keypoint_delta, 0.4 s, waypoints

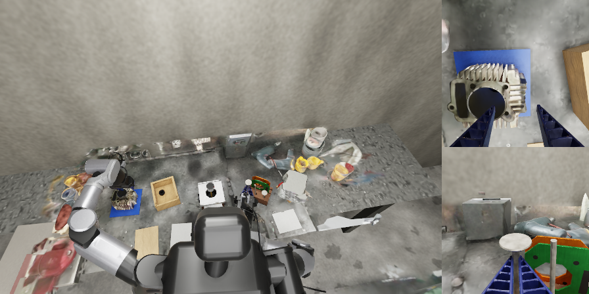R 135 1021 541, 18 -3 98, 98 -6 -18, 8. L -520 1018 526, -3 98 18, 99 1 11, 52. Camera 1155, -1 78 62, 100 1 0

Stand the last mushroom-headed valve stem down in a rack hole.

R501504500508514498493515501 L500500500505500500496500500
